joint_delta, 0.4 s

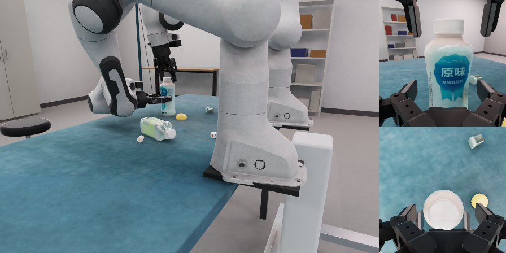R joints 21 2 -8 -137 -13 128 94, 448 -178 156, -12 -22 -97, -89 45 1, 85. L joints 20 67 -44 -100 -48 115 95, 461 -164 81, -44 -90 -3, -90 44 1, 85. Camera -152 842 276, 42 -87 -27, -90 -44 0

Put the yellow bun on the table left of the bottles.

R494402495465507456356501 L529403502489566454478485
